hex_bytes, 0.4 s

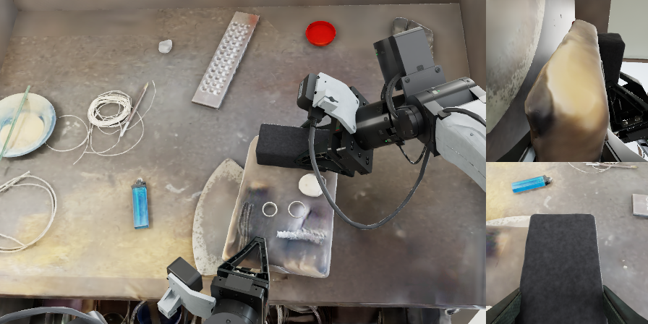R 27 774 454, -81 58 11, 16 4 99, 48. L -45 811 310, 28 22 93, 6 -98 21, 37. Camera 882, -7 87 49, 100 8 0

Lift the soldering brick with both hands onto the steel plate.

9107A79958387ED7CAF4D9A07E87A47FF84B7D6B09
